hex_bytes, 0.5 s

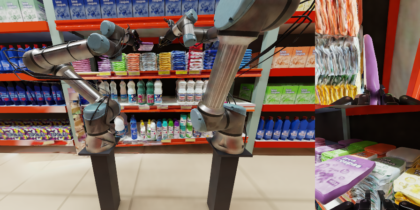R 23 -236 1004, -62 34 71, 75 0 66, 14. L -121 -241 941, 44 0 90, -1 -100 0, 15. Camera -49, 0 25 97, 100 2 0

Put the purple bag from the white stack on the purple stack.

800800800800800800BEE93E7FE82B80B7BA80AFF9
